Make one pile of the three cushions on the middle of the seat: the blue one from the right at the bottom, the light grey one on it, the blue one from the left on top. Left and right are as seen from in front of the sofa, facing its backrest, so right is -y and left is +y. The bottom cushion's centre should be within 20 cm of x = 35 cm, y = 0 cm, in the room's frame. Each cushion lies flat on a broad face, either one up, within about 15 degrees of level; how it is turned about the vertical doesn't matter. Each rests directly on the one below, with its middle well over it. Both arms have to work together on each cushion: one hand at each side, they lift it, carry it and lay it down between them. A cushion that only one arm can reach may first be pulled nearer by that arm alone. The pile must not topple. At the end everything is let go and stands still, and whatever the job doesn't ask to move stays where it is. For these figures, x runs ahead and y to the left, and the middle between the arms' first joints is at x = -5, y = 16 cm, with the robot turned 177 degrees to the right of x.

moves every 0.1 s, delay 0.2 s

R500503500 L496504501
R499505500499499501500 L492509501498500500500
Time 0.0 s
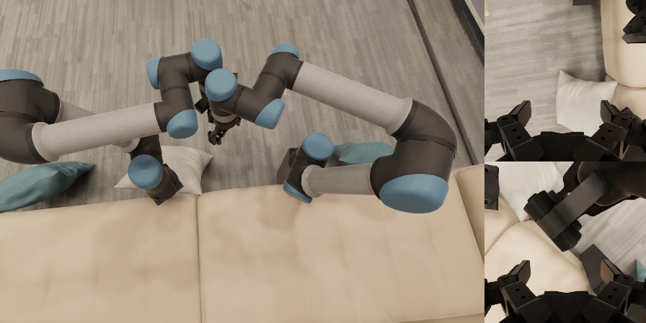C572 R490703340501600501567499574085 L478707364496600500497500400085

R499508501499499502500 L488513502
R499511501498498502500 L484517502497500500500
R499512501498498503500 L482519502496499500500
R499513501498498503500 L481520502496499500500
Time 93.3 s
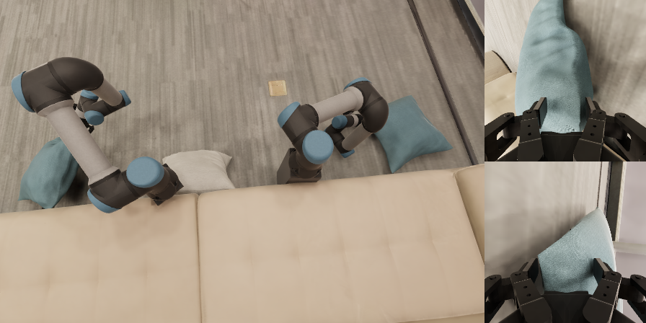C572 R705865438587540529538409513066 L274825388444566449573568508045

R473501498500494501490 L519513508501500506460
R475501498500494501490 L517512507501501506460
R475501498500494501490 L517512508501501506460
R475501498500494500490 L517512508501501506460
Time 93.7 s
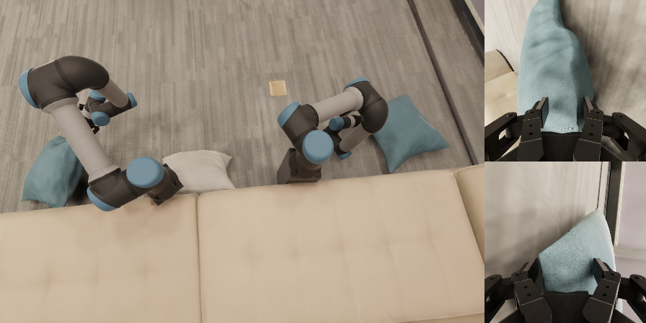C572 R699865438585540533538408514065 L279828389441563450569572508041

R474502498499494500490 L518512509501500506461
R473502498499494500490 L518512509501500506463
R473502498499495500490 L519512510501500506465
R472501498499495501490 L519512510501500506466
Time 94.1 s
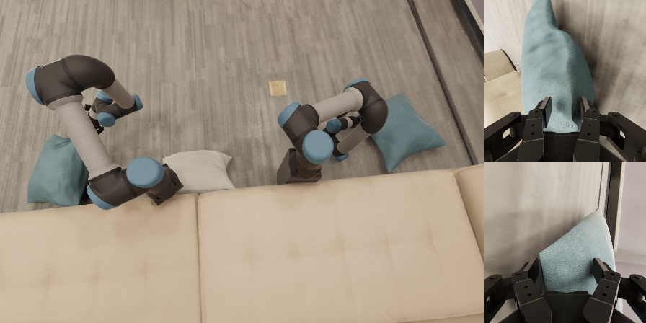C572 R695865437584540536537408515065 L283831391438561451566574509035

R472501498500495501490 L519512510501501506466
R474501499500495501490 L517511509500501505490
R473502499500495501490 L517511509500501505490
R473502499500495500490 L517510509500500505490
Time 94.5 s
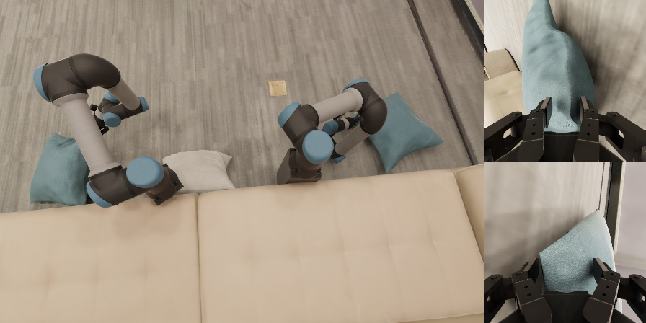C572 R688865436583540539537408517065 L288834393435558451562578510033

R472502499499495500490 L518511510500500505490
R472502499499495500490 L519511510501500505490
R471502499499495501490 L519511511501500505490
R471501499499495501490 L518511512501501505490
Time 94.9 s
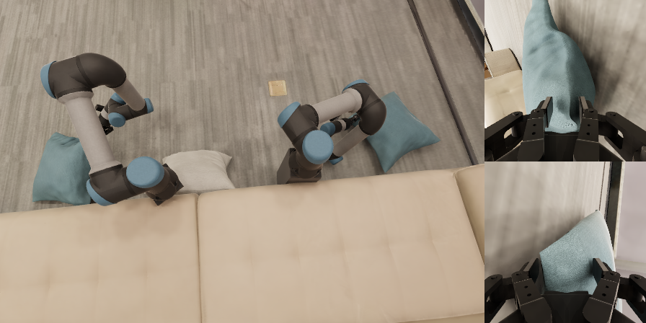C572 R683865435582540542536408518064 L292837395432555452559580510032

R471501499500495501490 L518510513501501505490
R473501499500495501490 L516509512501501505490
R473502500500495500490 L517509513501500505490
R473502500500495500490 L517509513501500505490
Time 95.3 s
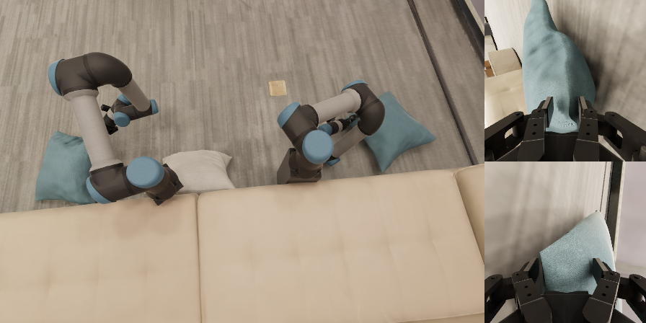C572 R677865435580540544536409519064 L297840397430553452555583510031

R472502500499495500490 L517510513501500505490
R471501500499495500490 L518510514501500505490
R471501499499496501490 L518510514501501505490
R471501499500496501490 L518510514501501505490
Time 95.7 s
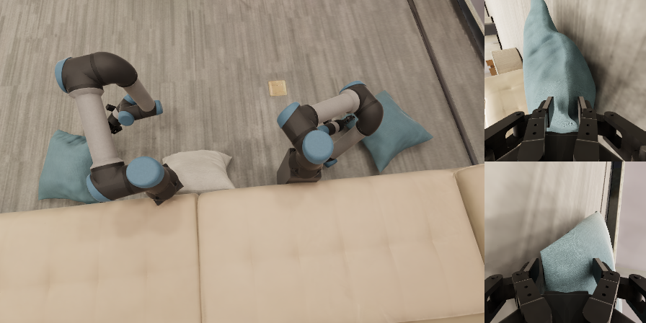C572 R671865434579540547535408520064 L301842399428551453552585511030

R471501499500496501490 L518510514501501505490
R473501499500496501490 L517509513501501505490
R473501500500496500490 L517509514501500504490
R473501500500496500490 L517509514501500504490
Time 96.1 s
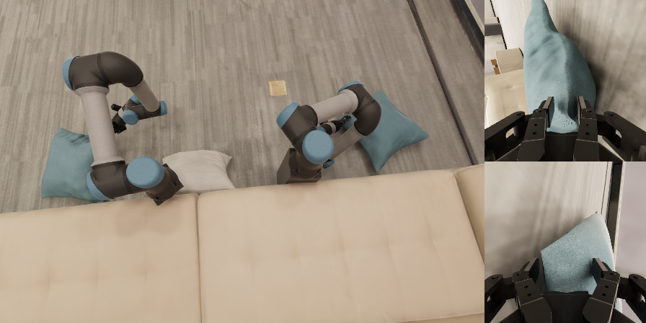C572 R665865434578540549534408521064 L305845402426548453549587511029

R472501500499497500490 L517509514501500504490
R472501500499497500490 L517509515501500505490
R471501500499497501490 L518510515501500505490
R471501500500497501490 L518510515501501505490
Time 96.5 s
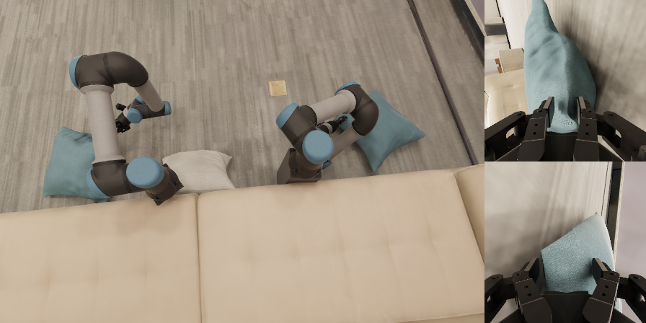C572 R661865434577540550534408522063 L309847404424546453546588512028

R471501500500497501490 L518510515500501505490
R474501500500497501490 L517509514500501504490
R474501500 L517509514500500504490
R474501500 L517509514501500504490
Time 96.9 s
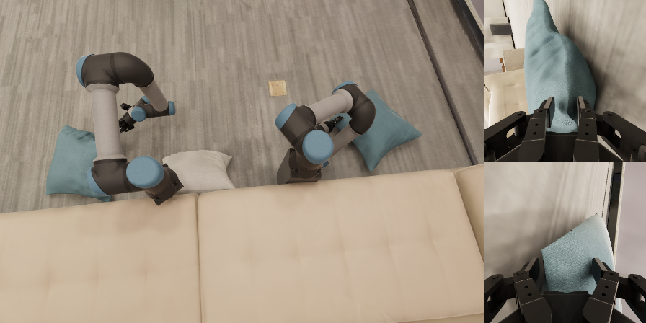C572 R654865433576540552534408522063 L314850407422543454542590512027

R473501500500497500490 L517509515501500504490
R472501500 L518509515501500504490
R471501500 L518509516501500504490
R471500500 L518510516501500504490
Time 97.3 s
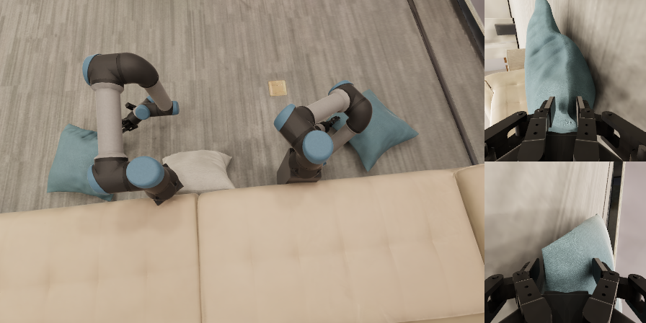C572 R648865433575540553533408523063 L318852410421540454539591513026

R472500500 L518510516501500504490
R474500501 L517509515501501503490
R474500501 L518507515501501503490
R474501502 L518506515
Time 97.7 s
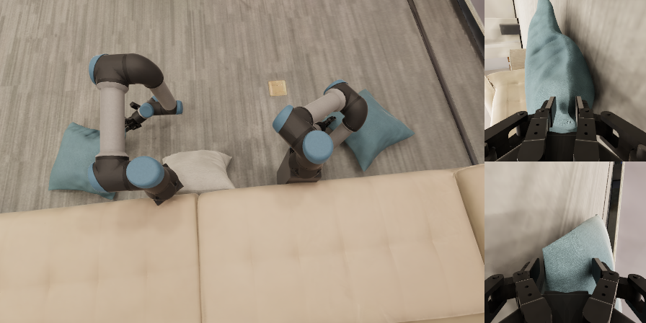C572 R642865433574540553533408523062 L322855413420538454536592513024

R473501503 L519505516
R473501503 L519504517501500502490
R472500503 L520504517
R472500503 L520504517
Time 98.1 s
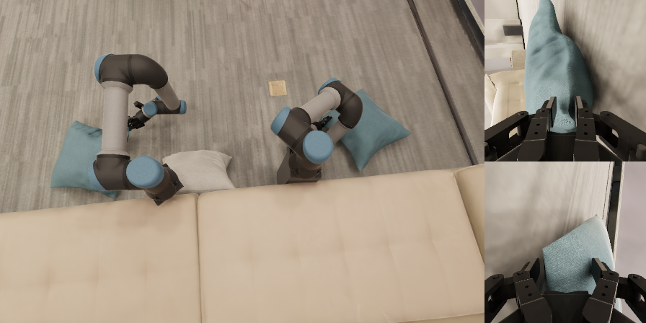C572 R637865434574540553533408523062 L326856416419537455534593513023

R472500503 L520503517
R474500503 L518503516501500501490
R474500504 L518502516
R474501505 L519501517
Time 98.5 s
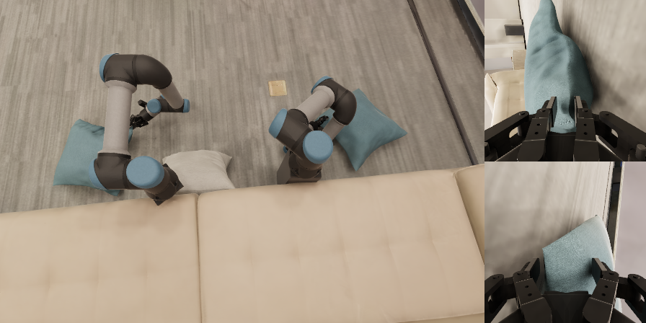C572 R631865434574540553533408523062 L331857419418536455533593514022

R474501506499500501490 L519500517
R474501507 L520500518
R474500508499501501490 L520500518
R474499509 L521500518
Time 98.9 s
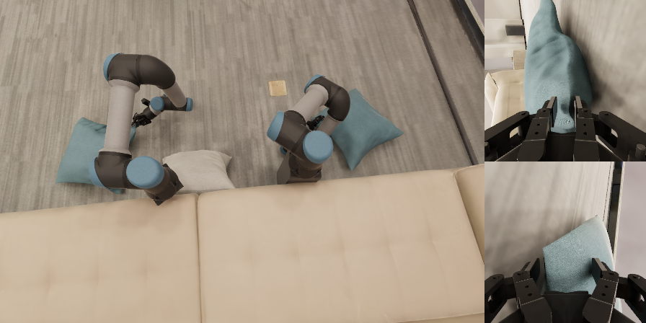C572 R625865435575540553533409523062 L335858422418536455533593514022

R474499510500502500490 L521499518
R476499509 L519499517
R478499512500502500490 L519499517
R479498514500503500490 L519499517
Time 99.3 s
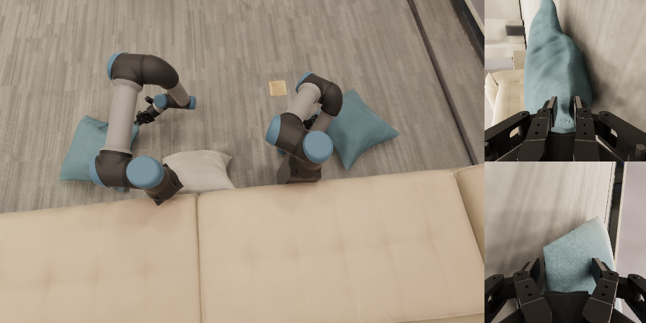C572 R620865436575541552534409523062 L340858425418536455533593514021

R480498517500504500490 L520499517
R480498518501504500490 L520499518
R479498519501504500490 L521499518
R479498520501504500490 L521499518
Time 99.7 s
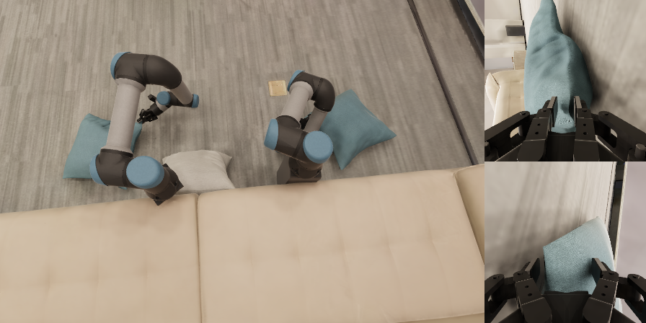C572 R615866439577541549535409522062 L345858429418536455533593514021

R479498520501505500490 L521499518
R481497519501504500490 L519500516
R483497520501505500490 L519500516
R486497521501505500490 L519500517
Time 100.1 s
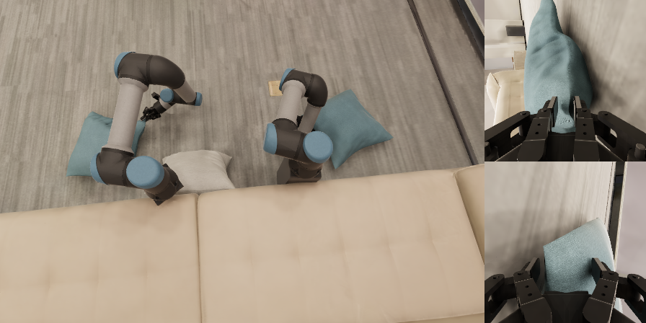C572 R610866442579541545536409521062 L350858432418536455533593514020

R488498523501506500490 L520499517
R489498524501506500490 L520499518
R489498524501506500490 L521499518
R489497524500506500490 L521499518
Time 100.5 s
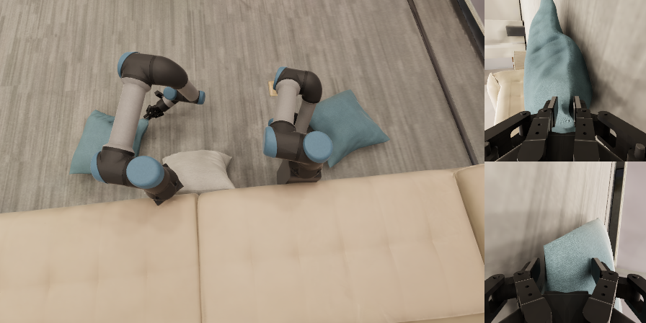C572 R608866445581541542537409519062 L353858435418536455533593514020

R489497524500506500490 L521499518
R490497523501506500490 L519499516
R492497523501506500490 L519499516
R493497523501506500490 L519499516
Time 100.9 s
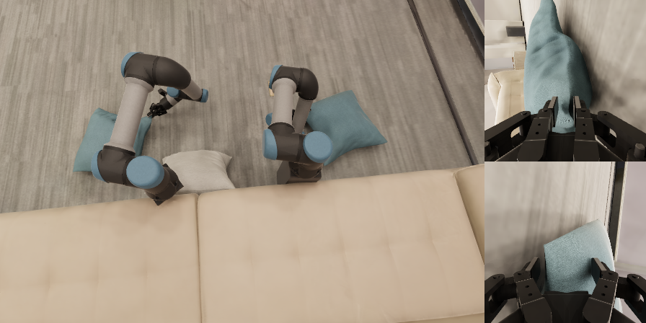C572 R606866450584541536538409517061 L359858439418535455533593514019

R494498523501506500490 L520499517
R495498523501506500490 L520499518
R495498523501505500490 L520499517
R496498522501505500490 L519499517
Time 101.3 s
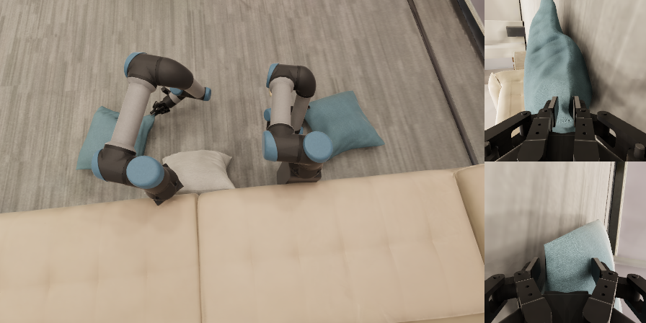C572 R605866454586541531538409515061 L363858442418535455533593514019

R496497521501505500490 L518499515
R496497520501504500490 L517499514
R496497519501504500490 L515499513
R496497516501503501490 L512499511
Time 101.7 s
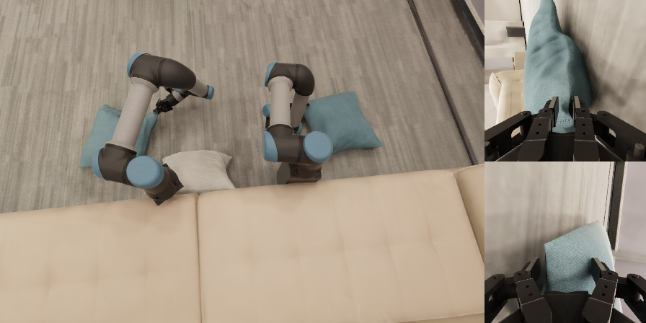C572 R605866458587541526539409513061 L367858445418535455533593514018

R497497516501503501490 L509499508
R497497515501503501490 L506499506
R497497516501503500490 L504499505
R498497516501503500490 L502499504
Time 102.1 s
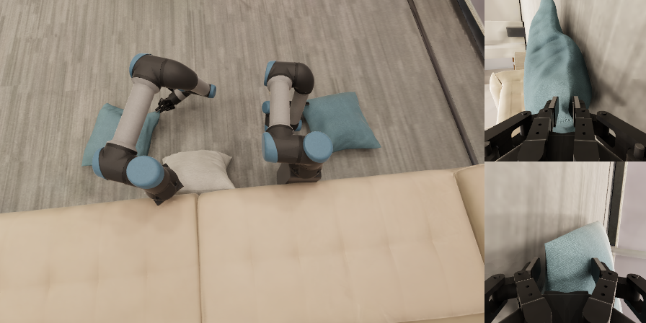C572 R605867460588541523539409512061 L370858447418535455533593514018

R498497515502503500490 L502499503
R498497515502503500490 L501499503
R498497514 L501499502
R498497513501502501490
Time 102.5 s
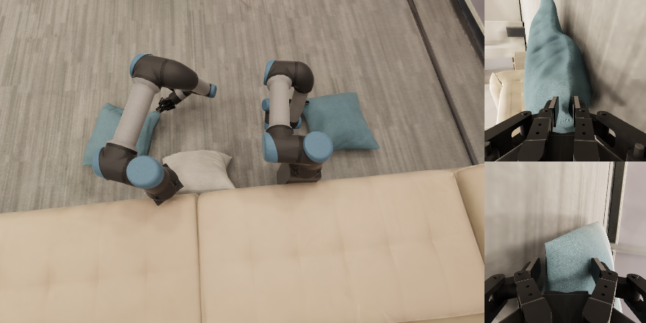C572 R605867463589540520539409510061 L370858448418536455533593514018

R498497513
R498497512501502501490
R498497512
R498497511
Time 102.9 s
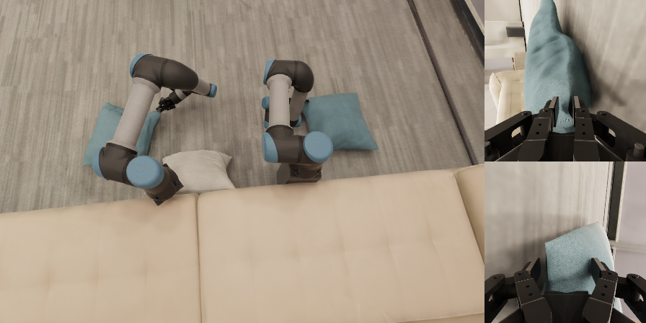C572 R605867464590541518539409510061 L370858448418536455533593514018

R498497511
R497497510501501500490
R497497510
R497497510
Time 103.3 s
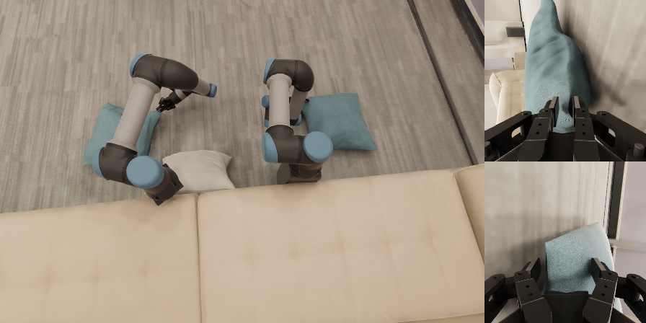C572 R605867465590541517540409509061 L370858448418536455533593514018

R498497510501501501490
R498497511
R498496511502501501490
R498497511
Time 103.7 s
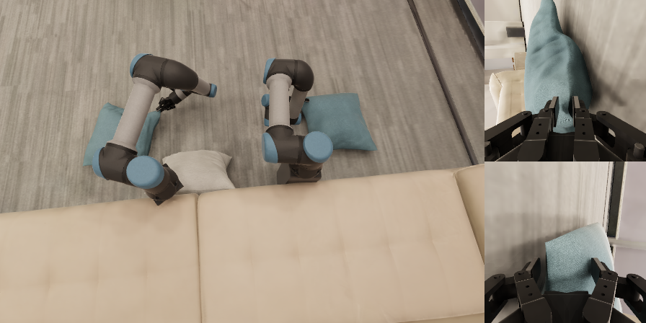C572 R605867466590540516539409509061 L370858448418536455533593514017

R498497510502501501490
R497497509
R497497508
R497497507
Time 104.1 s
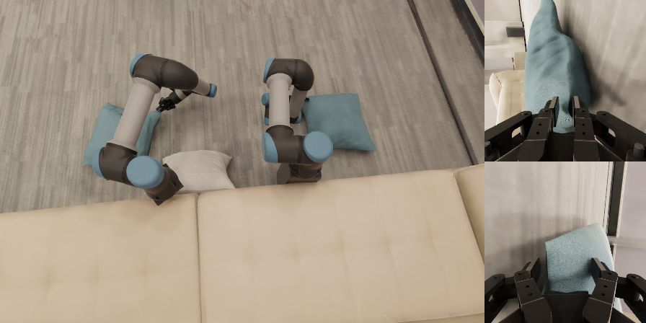C572 R605867467590541515540409508061 L370858448418536455533593514017

R497497507
R497497506
R497497506
R497497506
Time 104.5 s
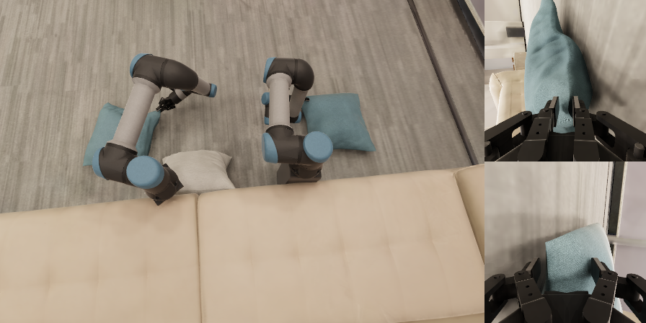C572 R605867468590541514540409507060 L370858448418536455533593514017

R497497506
R497497506
R497497506
R498498505
R498498504
R499499502
hold
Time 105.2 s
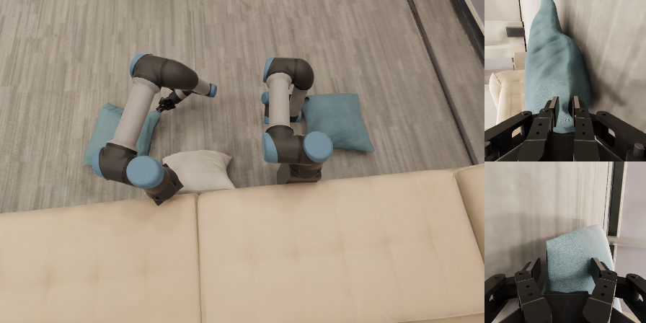C572 R605866469590541515541409507060 L370858448418536455533593514017

hold
hold
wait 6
R501501499499500499526 L500500500500501500540
R501501499499500499526 L500500500500501500540
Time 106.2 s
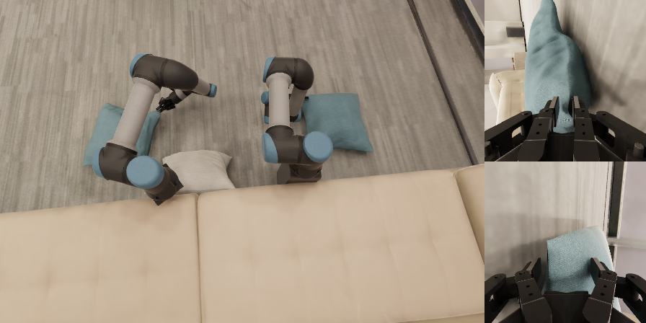C572 R605866469590541516541409506059 L370858448418536455533593514017

R501501499499500500526 L500500500500501500540
R500501498500500500526 L500500500500500500540
R500501498500500500527 L500500500500500500540
R500501498500500500513 L501500500500500500540
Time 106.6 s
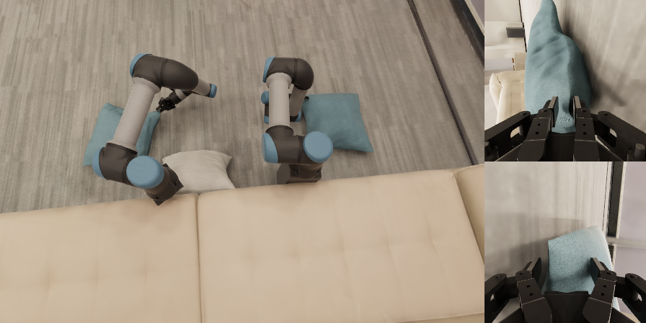C572 R605866470590541516540409507072 L370858448418536456533593514035

L501500500500500500534
L501500500500500500528
L500500500500500500527
L500500500500500500518
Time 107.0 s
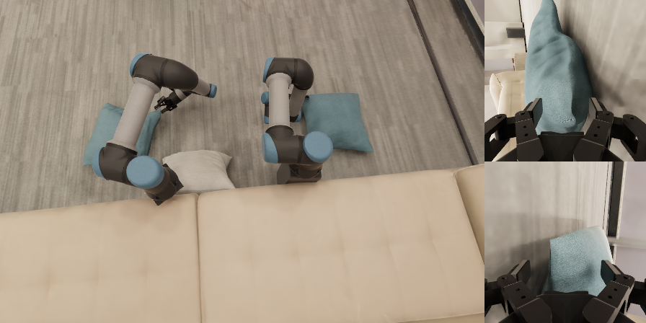C572 R605866469590541516540409507085 L370858448418536456533593514067

L500500500500500500505
hold
hold
hold
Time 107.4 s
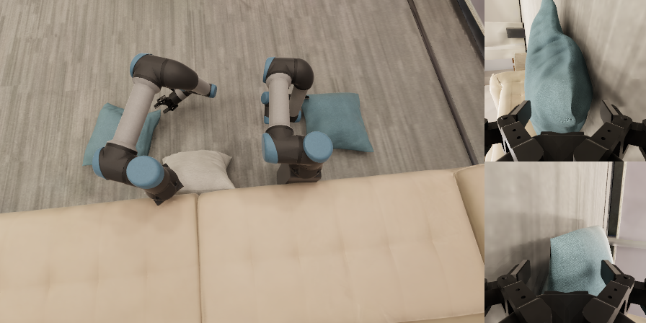C572 R605866469590541515540409507085 L370858448418536456533593514085

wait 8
R495497500 L504496502
R490495499 L508493505
R484492498 L511489507
R480490498 L514487508
R478488498 L515486510
R477487498 L516485510
R477487498 L516485511
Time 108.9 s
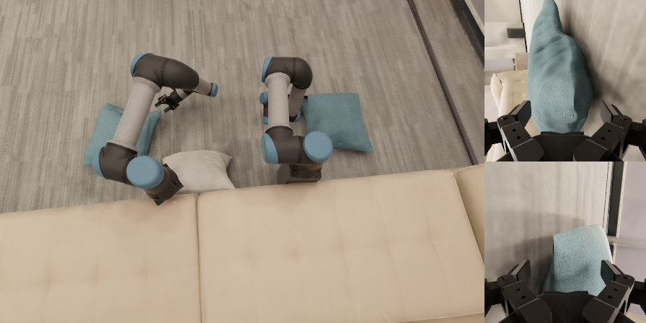C572 R601865468590541515540409507085 L373855449418535456533593514085

R476487498 L517485511
R481489499 L513488509
R483487499 L510485507
R485484500 L506482505
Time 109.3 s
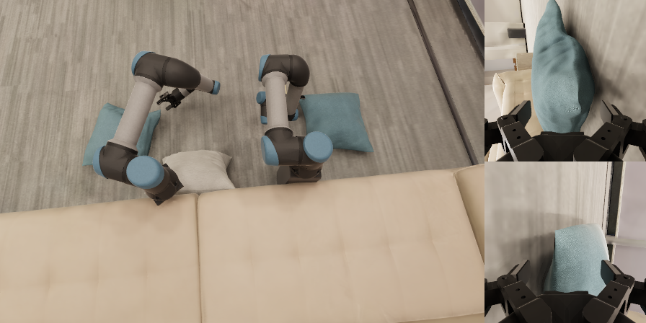C572 R596862467590541515540409507085 L377852451418535456533593514085

R485481500 L504479504
R485479500 L502477502
R485478500 L501476501
R485477500 L501475500
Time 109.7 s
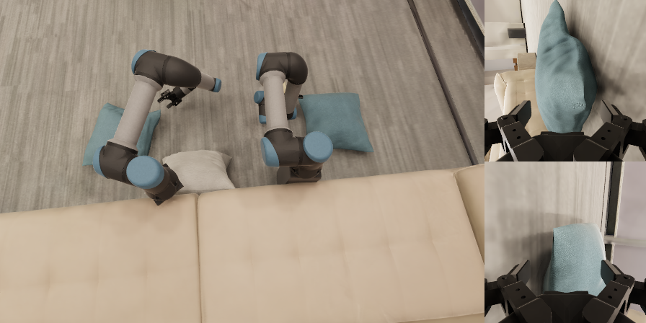C572 R593859466590541515540409507085 L378848452418536456533593514085

R485477500 L501475500
R485477500 L501475500
R488481500 L501480500
R486485499500499501500 L497485500499501499500
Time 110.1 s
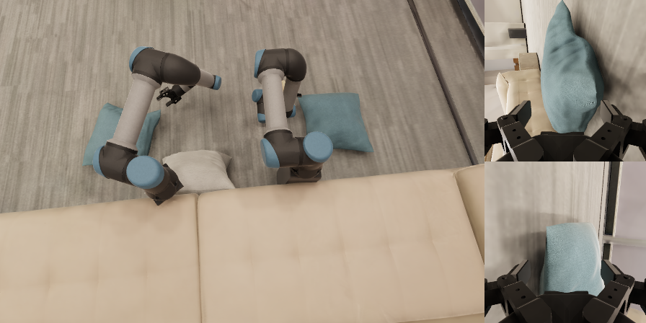C572 R590854466590541515540409507085 L379842452418536456533593514085

R483489498500498502500 L493490500498502497500
R480492497499497502500 L490493500497502496500
R477493496499496503500 L487495500497503494500
R475494495499496503500 L486496500497503494500
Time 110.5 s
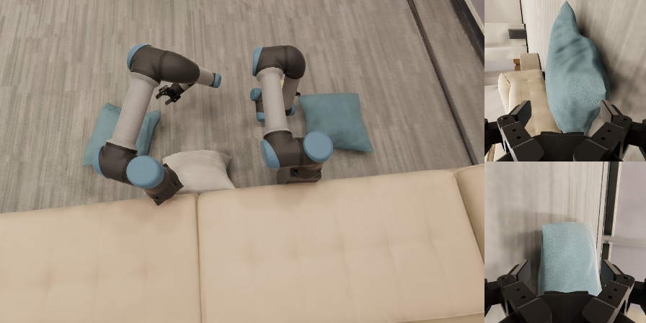C572 R587852465590541515540409508085 L378838453418536456534593513085

R475494495499496504500 L485496500497503493500
R474494495499496504500 L484496500497503493500
R478495496499496503500 L486497499498502494500
R478496496499496503500 L485498499497502494500
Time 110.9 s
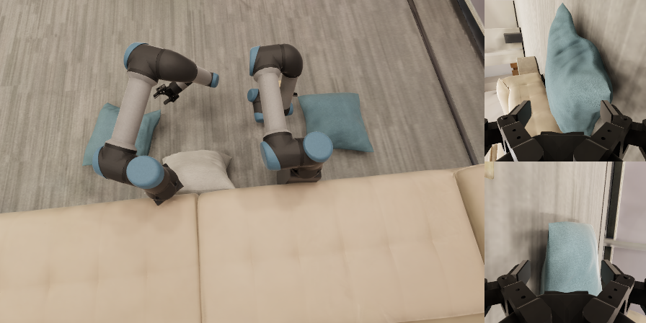C572 R581850464588544518543410511085 L375837453419540457540591509085

R477497495499496503500 L485499499497503494500
R476498495499496504500 L484500499497503494500
R475498494499495504500 L483500499497503494500
R474499494499495504500 L483500499497503493500
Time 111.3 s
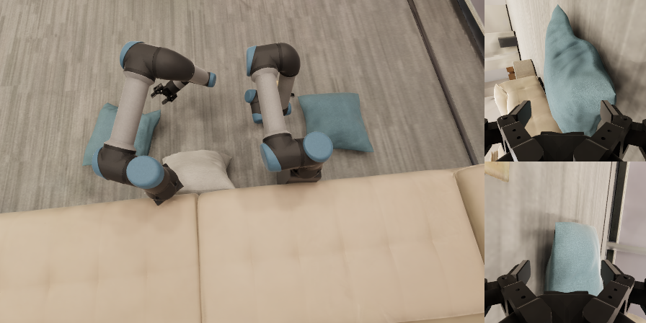C572 R576850462586546520544411513085 L372837453420543458544589506085

R474499494498495504500 L483500499497503493500
R474499494498495504500 L483500499497503493500
R474499494498495504500 L483500499497503493500
R479498496499496503500 L486500499498503495500
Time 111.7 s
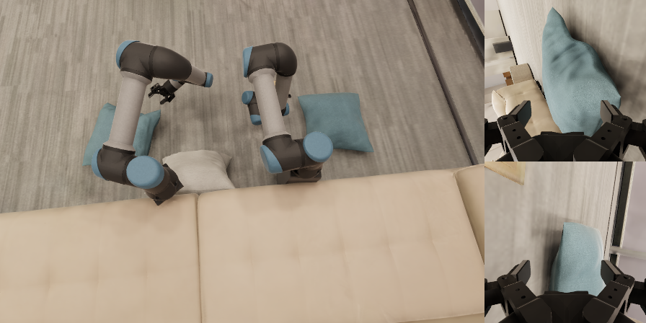C572 R570850460584549522546413516085 L369837453421546459549587502085

R479498496499496503500 L486500499498503495500
R479498496499496503500 L485500499498503494500
R477499495499496504500 L484500499497503494500
R475499495499496504500 L483501499497503493500
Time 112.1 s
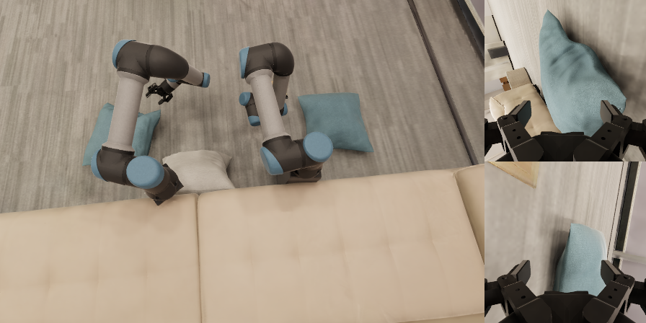C572 R566850459582552524548414519085 L366837453422549460553585499085

R474499494499496504500 L483501498497503493500
R474499494499495504500 L483501498497503493500
R474499494499495504500 L483501498497503493500
R474499494499495504500 L483500498497503493500
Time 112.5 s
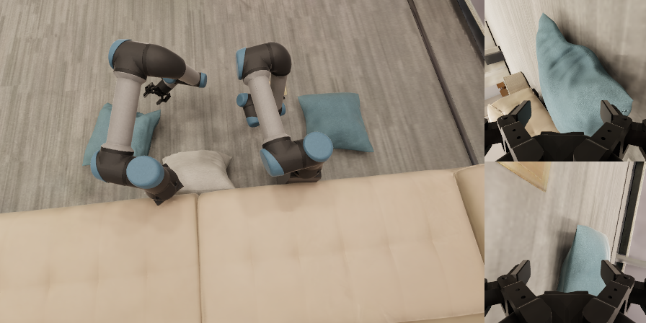C572 R560850457580554526550416522085 L363837453424552461558581495085

R479498495499496503500 L486500498498503495500
R479498495499496504500 L486500498498503494500
R478498495499496504500 L485500498498503494500
R477499495499496504500 L484501498497503494500
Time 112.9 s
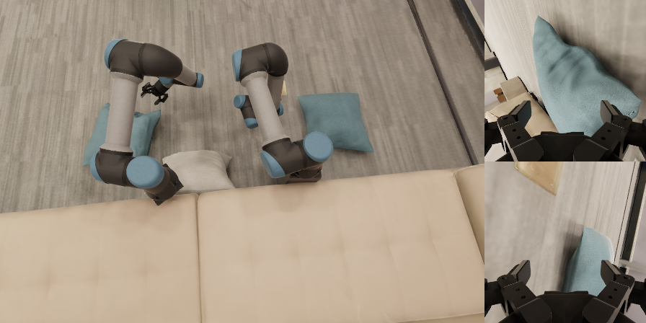C572 R555851456577557529551418525085 L360837452426555462562578492085

R475499494498496504500 L483501498497503493500
R474499494498496504500 L483501498497503493500
R474499494498495504500 L483501498497503493500
R473499493498495504500 L483501498497504493500
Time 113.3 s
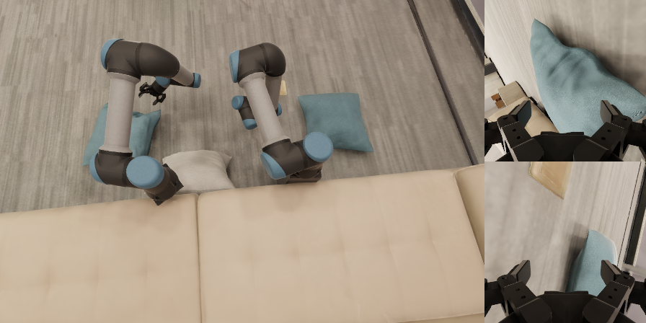C572 R551851455575559530553420528085 L357837452427558463565575489085

R473499493499495504500 L483501498497504493500
R478498495499496503500 L486500498498503495500
R479498495499496503500 L486500498498503495500
R478498495499496503500 L486500497498503494500
